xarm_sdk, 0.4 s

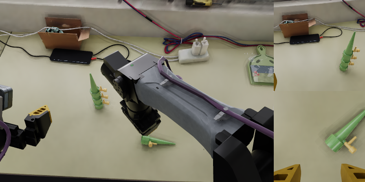R 282 16 104, 11 -7 -99, -74 -67 -4, 38. L 237 278 237, 93 -17 -32, -18 -98 1, 93. Camera 1 7 699, 53 4 -84, 8 -100 0
right.set_servo_cartesian([282.3, 15.7, 103.6, -177.9, -7.4, -48.3])
right.set_gripper_position(350)
left.set_servo_cartesian([237.3, 277.5, 236.8, 178.3, -71.5, -8.8])
left.set_gripper_position(850)

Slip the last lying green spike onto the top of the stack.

right.set_servo_cartesian([259.4, -20.6, 102.3, -180.8, 0.4, -66.6])
right.set_gripper_position(349)
left.set_servo_cartesian([237.4, 277.7, 236.9, 178.3, -71.5, -8.8])
